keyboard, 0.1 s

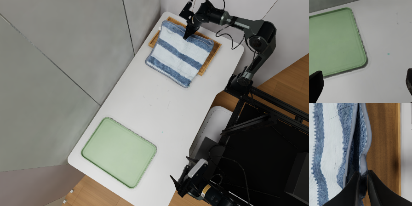R 189 869 661, -10 94 31, 57 -20 80, 9. L 110 832 -59, -59 62 52, 70 7 71, 100. Camera 1088, 0 96 27, 100 0 0

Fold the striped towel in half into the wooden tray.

R> d4 r2 w9 x9
